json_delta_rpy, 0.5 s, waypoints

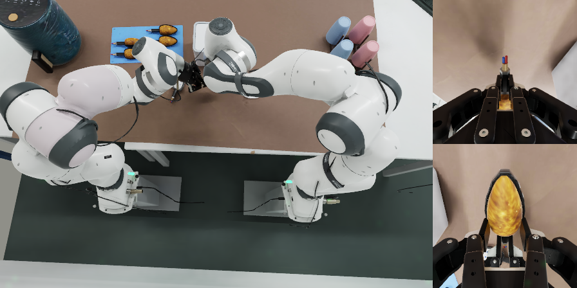R 387 5 105, 0 7 -100, -100 -8 -1, 40. L 384 43 80, 5 -57 -82, 100 8 0, 14. Camera -142 -28 1145, 24 1 -97, 4 -100 0

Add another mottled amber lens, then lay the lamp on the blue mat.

{"right": {"position": {"x": 1.2, "y": -1.0, "z": -0.7}, "rotation": {"roll": -0.3, "pitch": 0.3, "yaw": -0.1}, "grip": 0.01}, "left": {"grip": 0.00}}
